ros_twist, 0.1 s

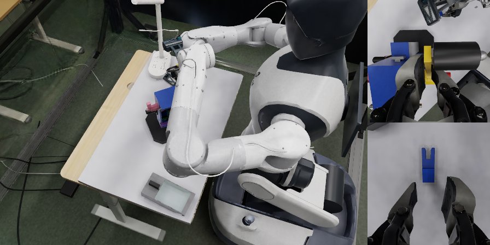R 474 -156 39, 14 31 -94, 92 -39 1, 34. L 409 -11 316, 37 -38 -85, -72 -69 -1, 7. Camera 110 743 1244, 19 -51 -84, -94 -35 0

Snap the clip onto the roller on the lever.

right_twist: {linear: {x: 0.002, y: 0.009, z: -0.047}, angular: {x: 0.00, y: 0.00, z: 0.00}}
right_gripper: {position: 0.034}
left_twist: {linear: {x: 0.000, y: 0.000, z: 0.000}, angular: {x: 0.00, y: 0.00, z: 0.00}}
left_gripper: {position: 0.000}
